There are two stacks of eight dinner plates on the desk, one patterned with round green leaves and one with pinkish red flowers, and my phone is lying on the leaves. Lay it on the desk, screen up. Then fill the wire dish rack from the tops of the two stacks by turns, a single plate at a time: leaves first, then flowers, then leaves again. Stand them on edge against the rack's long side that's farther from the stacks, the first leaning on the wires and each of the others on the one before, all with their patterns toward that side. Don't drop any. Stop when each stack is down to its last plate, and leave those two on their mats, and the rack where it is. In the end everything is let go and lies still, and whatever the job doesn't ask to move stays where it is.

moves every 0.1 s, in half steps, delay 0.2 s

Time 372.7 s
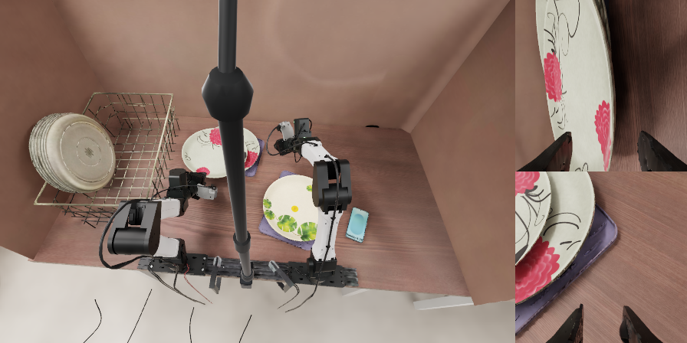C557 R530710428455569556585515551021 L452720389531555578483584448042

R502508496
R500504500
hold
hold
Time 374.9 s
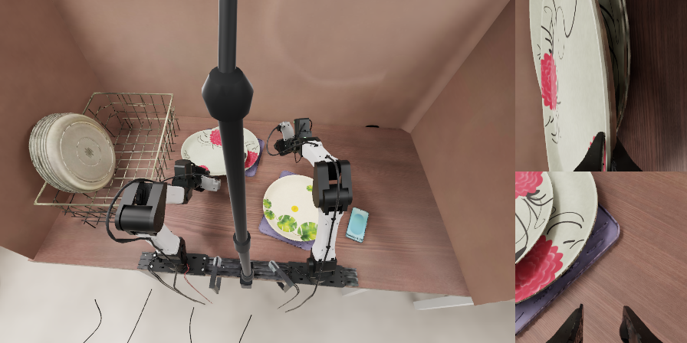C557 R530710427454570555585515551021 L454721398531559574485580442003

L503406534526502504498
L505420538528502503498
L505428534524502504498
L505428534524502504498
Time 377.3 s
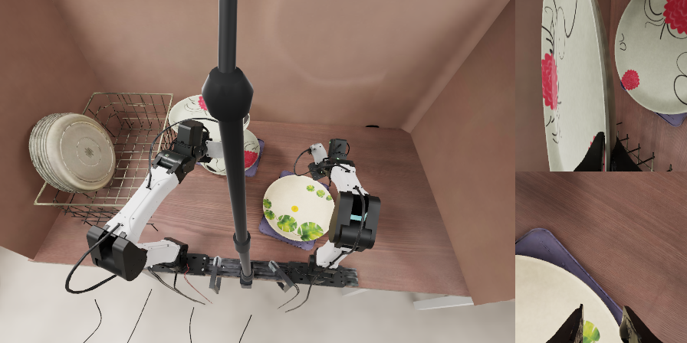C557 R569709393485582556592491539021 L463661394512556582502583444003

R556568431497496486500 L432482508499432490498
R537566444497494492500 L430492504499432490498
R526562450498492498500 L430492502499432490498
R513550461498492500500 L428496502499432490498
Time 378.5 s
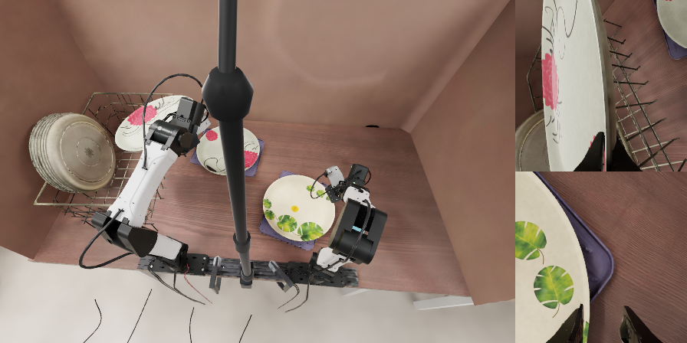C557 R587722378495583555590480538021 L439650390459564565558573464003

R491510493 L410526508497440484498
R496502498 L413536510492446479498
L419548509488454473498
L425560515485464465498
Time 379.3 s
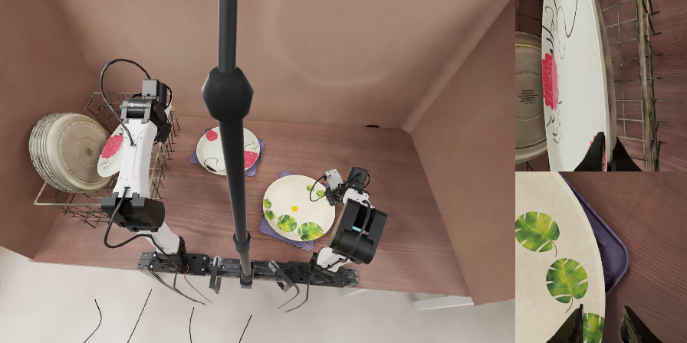C557 R586724376492584554590483540021 L414654391456581539587550495003

L463562511483490465498
L473554508486494473498
L477548508486496479498
L484540503487498487498
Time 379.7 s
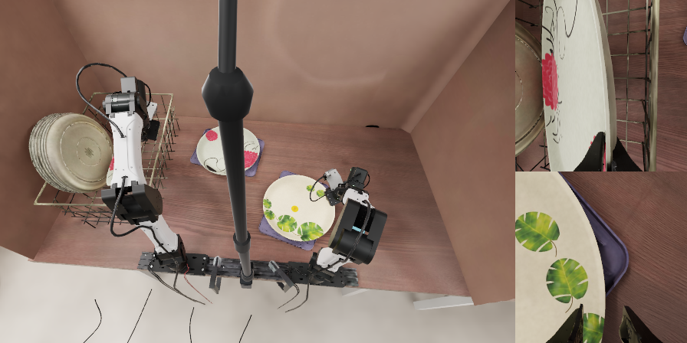C557 R586724376492584554590483540021 L407660394470589534595532500003

L486536501487498493498
L486534497486496495498
L484534497486496497498
L482534498486496499498
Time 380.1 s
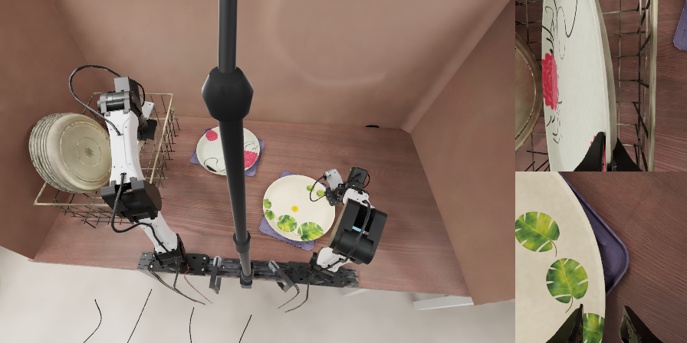C557 R586724376492584554590483540021 L407662395476591534597525500003

L482534498486496499498
L486530497488496499498
L491520495492498501498
L496508496
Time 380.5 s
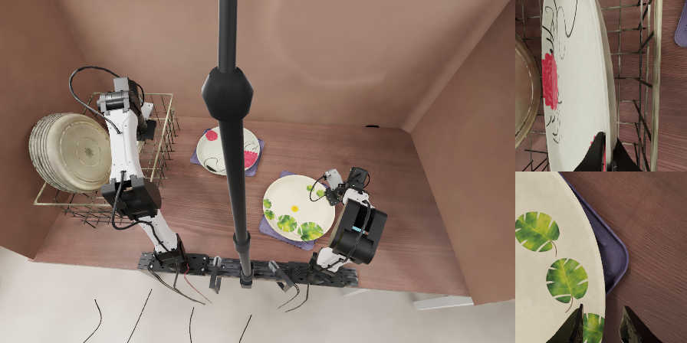C557 R586724376492584554590483540021 L406664395477592530597524500003

L497506494
L497506494
L497506494
L498504496
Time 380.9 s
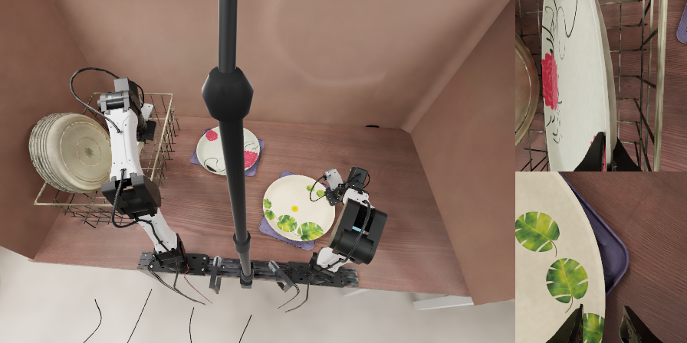C557 R586724376492584554590483540021 L405665395477593529597524500003

hold
hold
hold
hold
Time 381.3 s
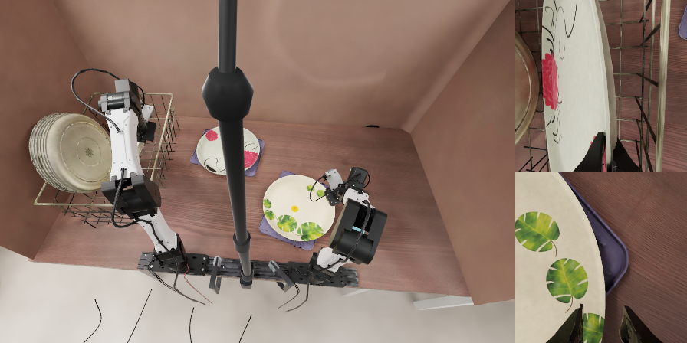C557 R586724376492584554590483540021 L405666394477593528597524500003

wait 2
L488504499500498498498
L474510500500498496498
L466518501499498494498
L468524505499500490498
L483528508499502488498
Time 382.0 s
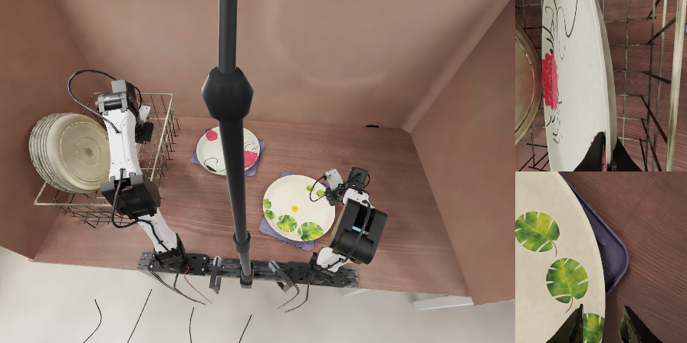C557 R586724376492584554590483540021 L402666394476593527597525502003

L489528509499504488498
L495526510499504490498
L499520510497504492498
L497514512497504494514
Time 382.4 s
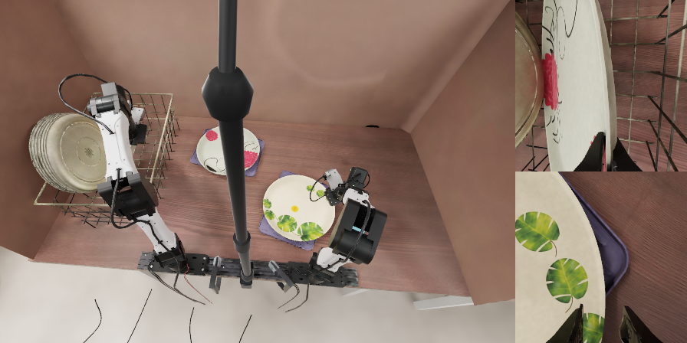C557 R586724376493584554590483540021 L397668393478594527598522503003

L493510513499502494512
L479496512501506506518
L463482513499510516509
L449470515500512526514
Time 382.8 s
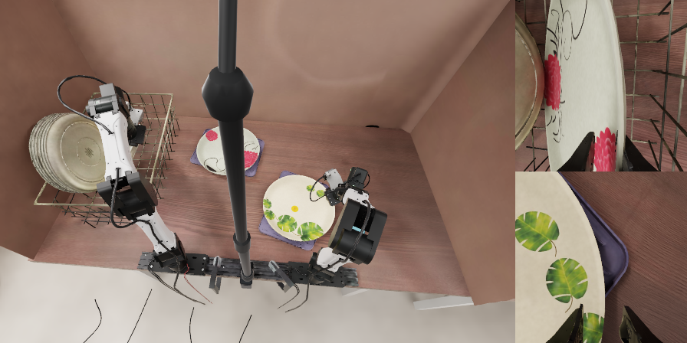C557 R586724376493584554590482540021 L396669393479594526598522502017

L441464515501514532510
L433466516499514534515
L429464512497514534511
L423468511495514537515
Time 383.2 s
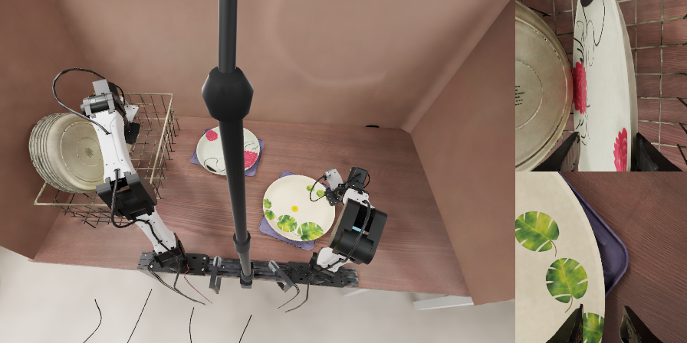C557 R586724376493584554590482539021 L389664394468590530594535497035

L421476511493514537510
L421486511491516535514
L418490505489514535510
L422500503487514533515
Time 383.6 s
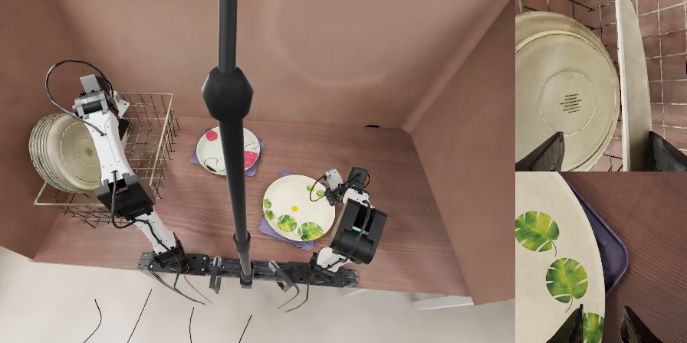C557 R586724376493584554590482539021 L377656396452580535584554492055

L428508500485516531511
L434504498487516529515
L437494496488516527510
L443486495490516527513
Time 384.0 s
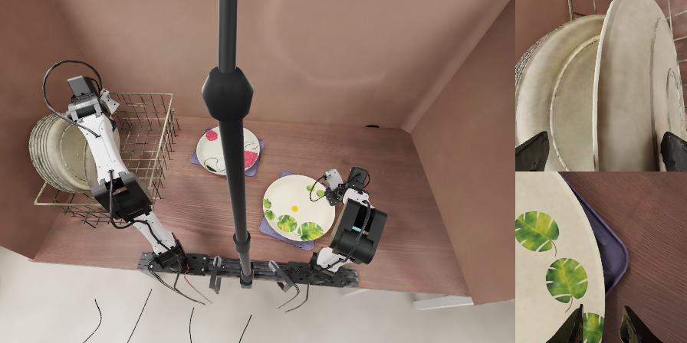C557 R586724376493584554590482539021 L363654398438569537570570488074

L450482499492516527509
L458488498494516525500
L464494499494516521500
L482500498493514513500
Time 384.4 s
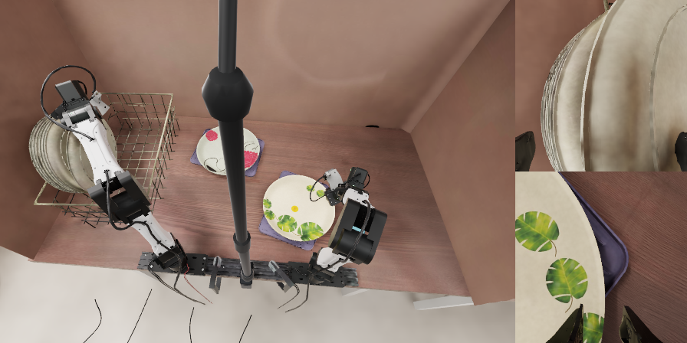C557 R586724376493584554590482539021 L351652399429558540556581483089

L486502501495514509500
L491500507499514508500
L491500507501512508500
L494502505501512506500
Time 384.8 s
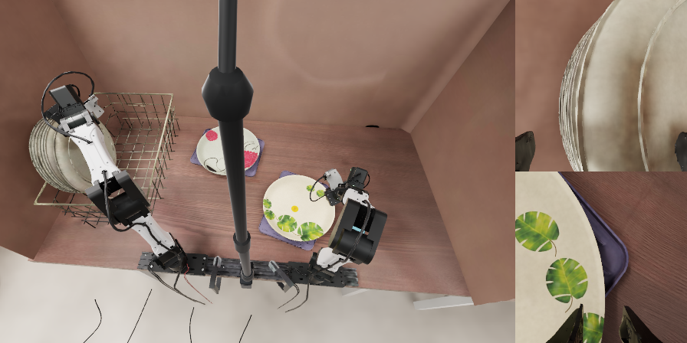C557 R586724376493584554590482539021 L345651398424552540547586478089

L497502506500512504500
L495502507500512504500
L501502508502512502500
L503504510502512500500
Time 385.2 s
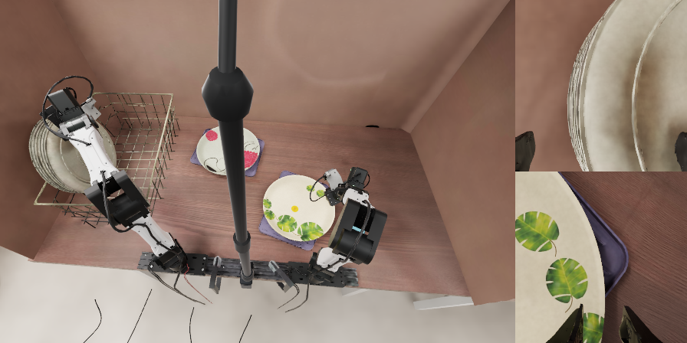C557 R586724376493584554590482539021 L341651397422547541541588477089

L503502510502512500500
L505500512504512500500
L509502511504512498500
L509504509504510496500
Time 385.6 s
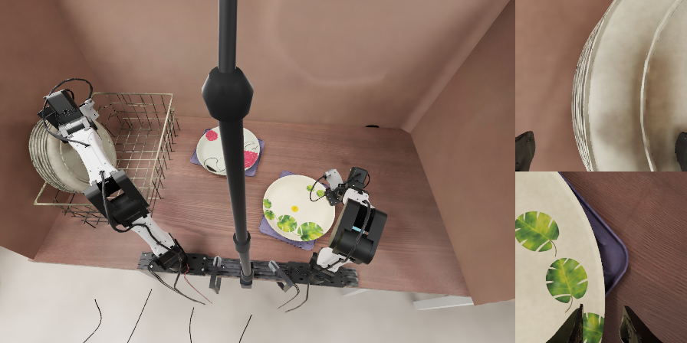C557 R586724376493584554590482539021 L339651397421545541538589476090

L509504509504508496500
L509504507504508496500
L509504507504508496500
L509502507504508496500
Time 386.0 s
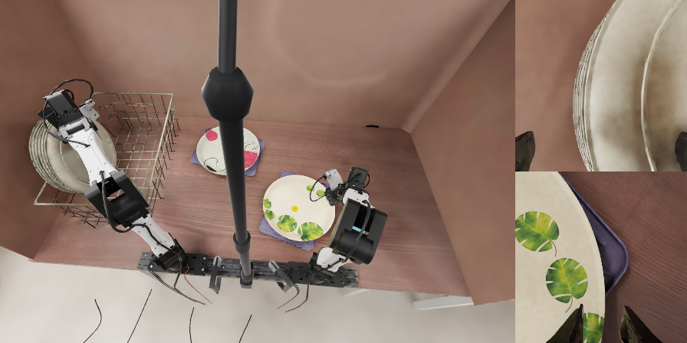C557 R586724376493584554590482539021 L339651398421544542537589475090

L507498507504506498500
L507496505
L504498502
hold
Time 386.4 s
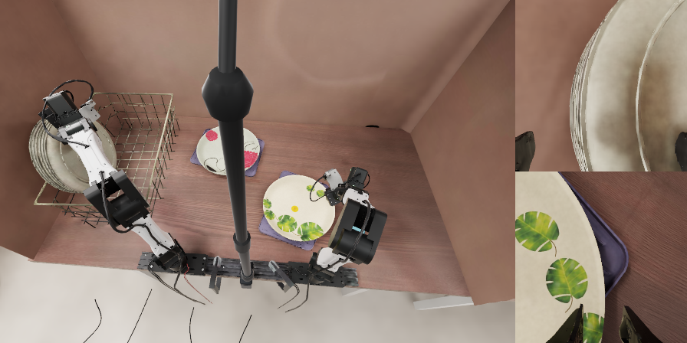C557 R586724376493584554590482539021 L340652398423545545538589475090

hold
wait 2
R500514500 L515498491
R500530502 L532498481
R500536498 L567492466500504500500
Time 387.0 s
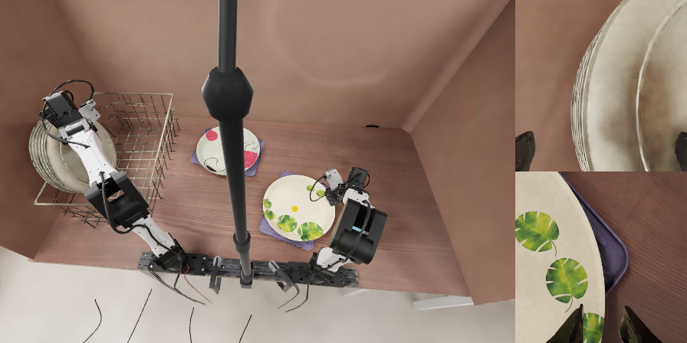C557 R586724376493584554590482539021 L341652398424545546538589475090

R497540494 L594488455500510500500
R497536492 L621490461500528498500
R498532496 L634498468498540496500
R497526494 L638514475493550495500
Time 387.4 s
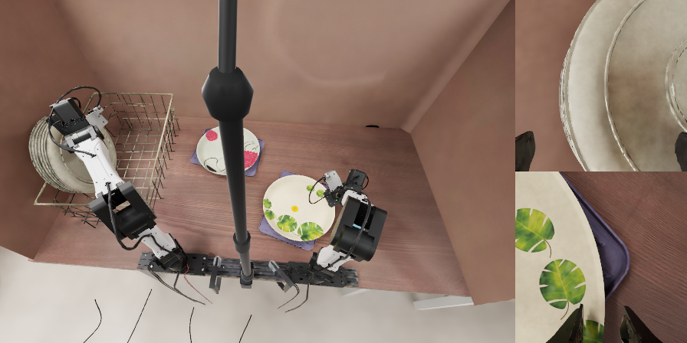C557 R586728376493583556590481539021 L351651391425546548538589474090

R497522494 L643524483491558495500
R489522491 L643528485491560493500
R481526488 L645528485491562495500
R474526480492500505500 L647524487491564495500
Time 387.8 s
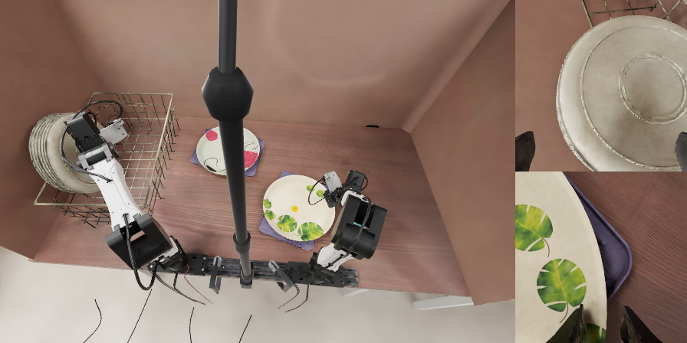C557 R586729377494582556590481539021 L373651382438547563533588466090

R468526475491500507500 L649526485491564495500
R468522475485500517500 L647524483491564495500
R466520475480500528500 L647524481491562495500
R460518478478498540500 L645526479491562495500
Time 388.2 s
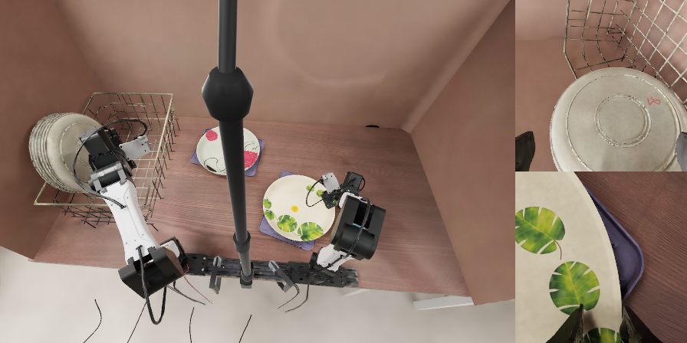C557 R584730376493582556590482539021 L395653376461550577523587456090

R458518482478498548500 L643528477491562495500
R457516486486498541500 L636534476491560495500
R450514484489496533500 L632538474491560495500
R448514483492496523500 L628546472490558495495
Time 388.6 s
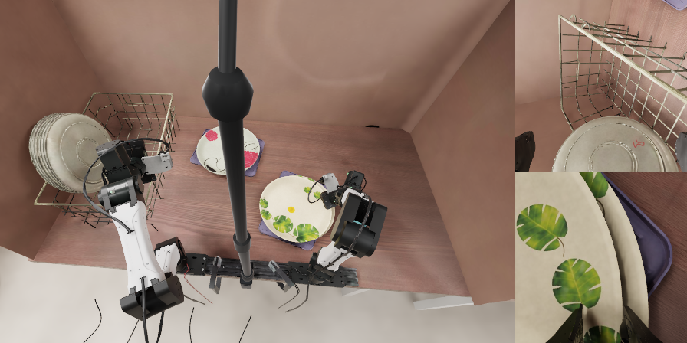C557 R581731373481585549592499538021 L418655370487552584510585449090

R448512483493496517500 L624552471490558495495
R444514477493496515500 L618556467490556495493
R443512473495496512500 L613562466488556495495
R456512478495496510500 L609568464488556495493
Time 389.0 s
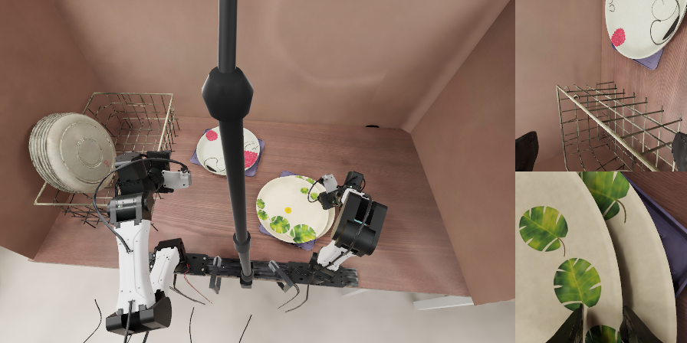C557 R576731372475585547592507538021 L439660365515553584496585447084

R468512483495496509500 L607570462490556495495
R487504491495496507522 L603572463492554497491
R498496496495496507522 L601572461492554497493
R500476502498496504512 L597576459490554497491
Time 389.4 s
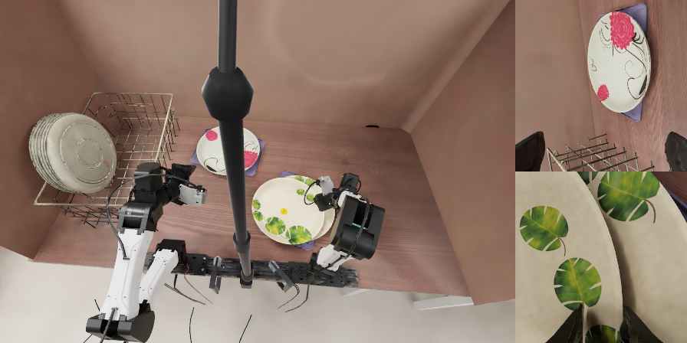C557 R572732370473584546592509538027 L456671358540555574482583448075

R501456514504496504500 L595578459490554497494
R526428526510496501500 L596578455490556497491
R549408530512496499500 L596578453490556497493
R579404535516494497490 L596582451488556497490
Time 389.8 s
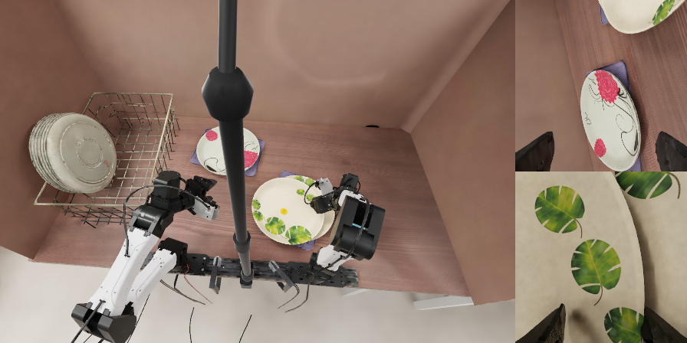C557 R571731366470587539592515536044 L472682353560554558470583453063

R598412535518492496490 L594588449486556499493
R614428534516490497481 L591592446484558501491
R619446529512486499486 L591592444486558501494
R581466525512486499494 L582598446486554501493
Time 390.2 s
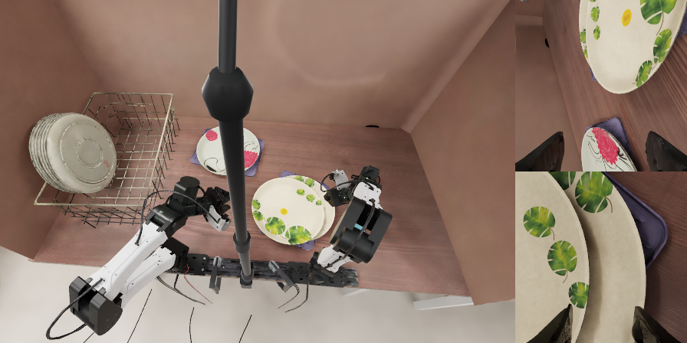C557 R584718368471586541593515533031 L487693347576552538461584463051

R540478524514486497500 L572604447486548503495
R508486519512488499500 L546600458488534505500
R503488516508490501500 L525592466491522507500
R503490516508492501500 L512572475493512507500
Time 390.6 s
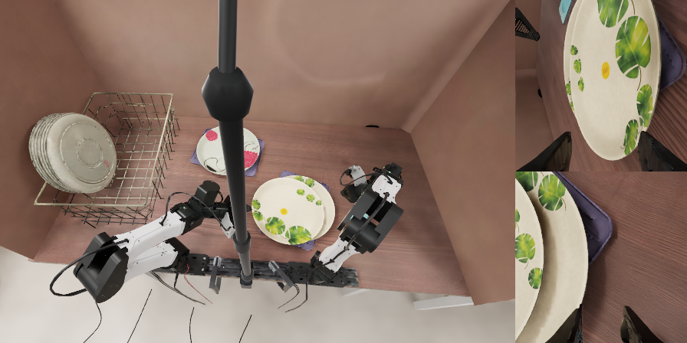C557 R597714369471586542592514536021 L501708343584552516454584471043

R503490516508494501500 L506562477493508507500
R503492512506496501500 L502542482493508507500
R505494510 L501532484491506507500
R505496506 L503520486494506505500
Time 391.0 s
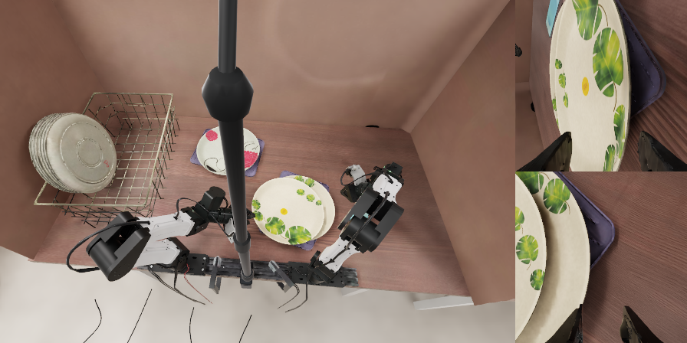C557 R596713370469585543591513539021 L503717341585552512452584473043

L503518486494506505500
L501518486494506505500
L501518486494506505500
L501514486494506505500
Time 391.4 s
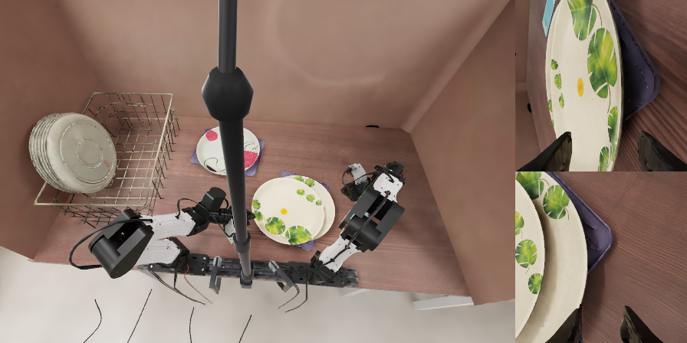C557 R597712372468584544591513540021 L503718341584553511452583472043

L501508490
L501504494
hold
hold
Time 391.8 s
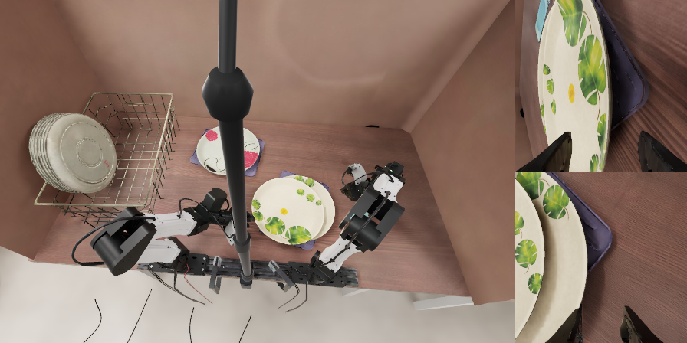C557 R597712372468584545591513540021 L503720339584554508450582471043

hold
L502498502
L502496504
L502496504
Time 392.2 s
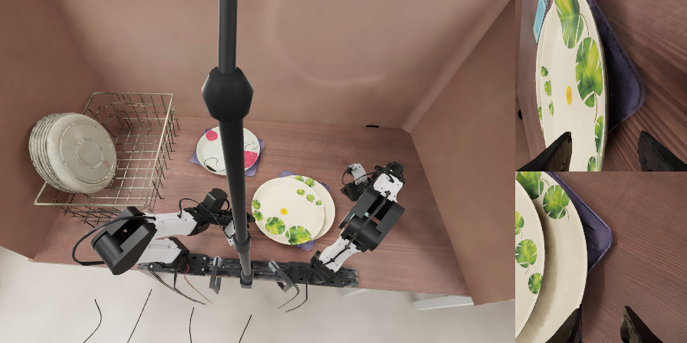C557 R597712372468584544591513540021 L503720339583555507449581471043

L502496504
L502496504
L521504506
L539514511
L549520514
L550524520500492502500
L548524522500488502500
L548526524500488502500
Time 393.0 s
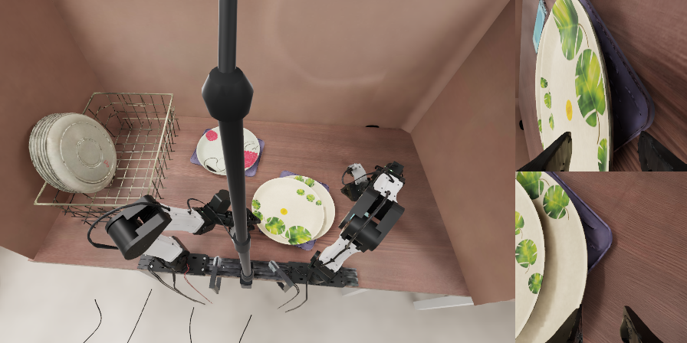C557 R597712371468584544591513540021 L509723338584554504449582474043

L530518521500488502500
L514508519500488502500
L501484516500488502460
L499466514500490500460
